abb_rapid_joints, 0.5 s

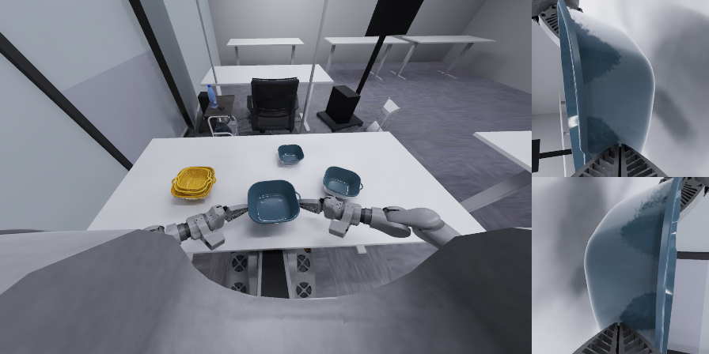R joints -96 -48 -1 -97 -78 52 -20, 216 -109 91, 41 85 -33, 12 31 94, 0. L joints 110 38 -8 -107 79 -46 14, 195 105 91, 53 -78 -33, -16 28 -94, 0. Base. Head 0 51. Camera -113 25 672, 63 0 -77, 0 -100 -1
T_ROB_R: MoveAbsJ [-96.4,-48.4,-0.6,-97.1,-77.7,51.5,-20.1], vmax, fine, tool0;
T_ROB_R: g_MoveTo 0.0;
T_ROB_L: MoveAbsJ [109.9,38.3,-7.9,-107.2,79.3,-45.8,14.4], vmax, fine, tool0;
T_ROB_L: g_MoveTo 0.0;
Set_base [0.0,0.0,0.0];
Set_head [0.0,50.6];

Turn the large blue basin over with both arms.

T_ROB_R: MoveAbsJ [-100.1,-58.2,4.6,-102.8,-38.9,56.6,7.2], vmax, fine, tool0;
T_ROB_L: MoveAbsJ [109.8,49.4,-12.9,-109.9,40.8,-53.6,-11.5], vmax, fine, tool0;
Set_head [0.0,50.5];
